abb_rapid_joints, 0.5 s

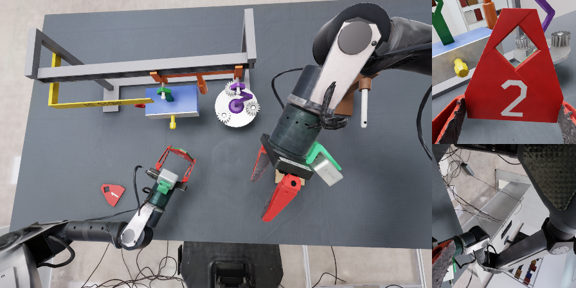R joints 48 151 -78 -112 82 -8, 278 -55 379, -80 39 -45, -50 -3 87, 97. L joints 15 129 -37 135 66 -70, 356 132 147, 88 -43 -20, -47 -85 -23, 72. Camera 304 -8 717, 15 7 -99, -2 -100 -7
T_ROB_R: MoveAbsJ [48.3,151.5,-78.0,-112.3,81.8,-7.8], vmax, fine, tool0;
T_ROB_R: g_MoveTo 97.1;
T_ROB_L: MoveAbsJ [14.8,128.8,-37.1,134.6,66.1,-69.9], vmax, fine, tool0;
T_ROB_L: g_MoveTo 71.8;

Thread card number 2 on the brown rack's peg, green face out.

T_ROB_R: g_MoveTo 98.4;
T_ROB_L: MoveAbsJ [13.9,123.2,-31.6,131.4,60.9,-65.2], vmax, fine, tool0;
T_ROB_L: g_MoveTo 55.8;
